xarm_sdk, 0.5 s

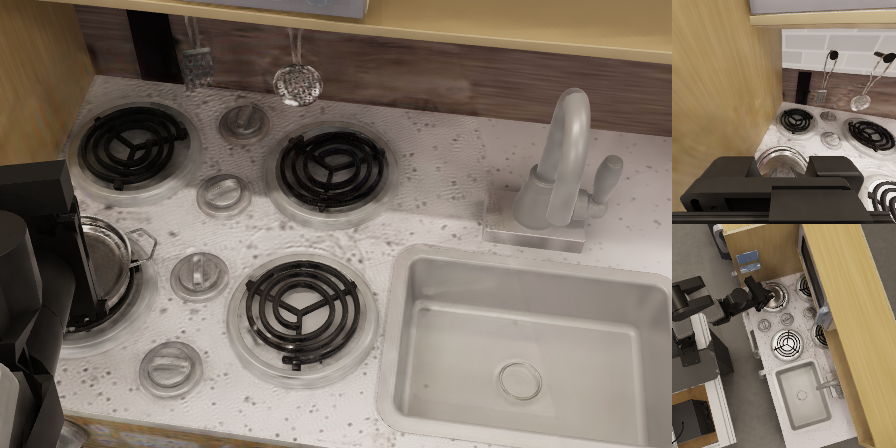R 354 81 70, 90 26 -34, 27 -96 0, 17. Camera 2 -198 645, 59 9 -80, 15 -99 0
arm.set_servo_cartesian([354.2, 80.7, 69.7, 179.6, -70.0, 16.2])
arm.set_gripper_position(196)

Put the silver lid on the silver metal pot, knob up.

arm.set_servo_cartesian([358.6, 83.5, 67.7, 179.1, -69.5, 17.2])
arm.set_gripper_position(128)
